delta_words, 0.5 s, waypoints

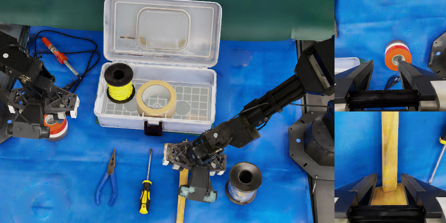R 47 1175 545, -26 96 13, -96 -27 6, 35. L -281 1036 607, -1 100 1, -100 -1 9, 32. Camera 1200, 0 85 52, 100 0 0

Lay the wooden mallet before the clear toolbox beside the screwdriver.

R right 78 up 96 near 7 tipnear 4 cw 1 tipright 9 open 1 L right 0 open 1
